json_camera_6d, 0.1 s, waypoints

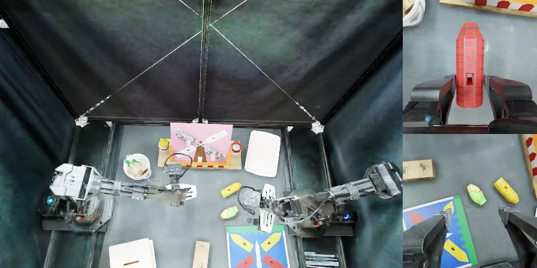R 164 268 979, -56 25 79, 20 -88 43, 61. L -105 235 1108, -10 10 99, 99 -8 11, 31. Camera 1244, 3 -43 -90
{"right": {"position": [0.164, 0.268, 0.979], "rotation": [-0.805, -0.395, -0.443, 0.199, -0.883, 0.425], "gripper": 0.061}, "left": {"position": [-0.105, 0.235, 1.108], "rotation": [-0.089, -0.992, 0.088, 0.991, -0.079, 0.112], "gripper": 0.031}}

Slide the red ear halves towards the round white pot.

{"right": {"position": [0.159, 0.268, 0.978], "rotation": [-0.803, -0.404, -0.438, 0.201, -0.876, 0.439], "gripper": 0.062}, "left": {"position": [-0.118, 0.222, 1.181], "rotation": [-0.840, -0.530, -0.116, 0.450, -0.799, 0.399], "gripper": 0.000}}
